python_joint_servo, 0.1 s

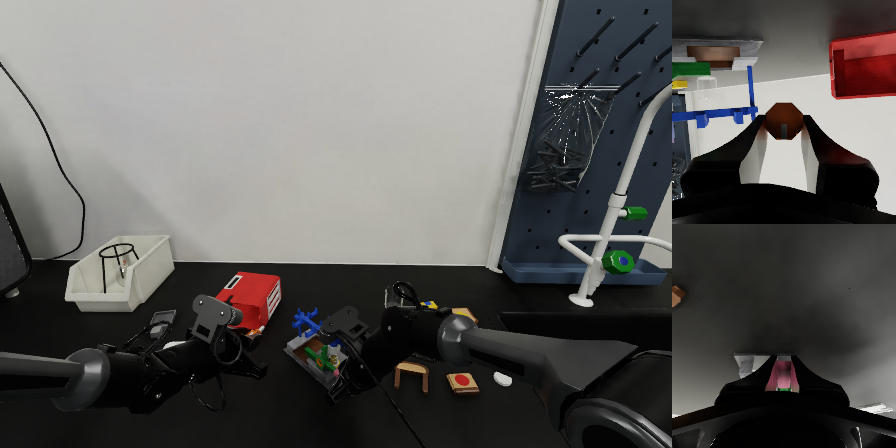R joints 29 121 -85 18 33 -29, 427 -37 39, 36 35 -86, -71 71 0, 12. L joints -15 109 -54 19 -24 -10, 474 149 95, 84 -40 -37, 45 89 7, 26. Camera -1 -16 531, 92 0 -39, 0 -100 0
right.servo_j([0.505, 2.108, -1.477, 0.312, 0.583, -0.507])
right.gripper.move(0.012)
left.servo_j([-0.260, 1.910, -0.936, 0.335, -0.421, -0.175])
left.gripper.move(0.026)

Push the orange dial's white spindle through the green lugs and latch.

right.gripper.move(0.000)
left.servo_j([-0.302, 1.936, -0.907, 0.492, -0.477, -0.297])
left.gripper.move(0.000)
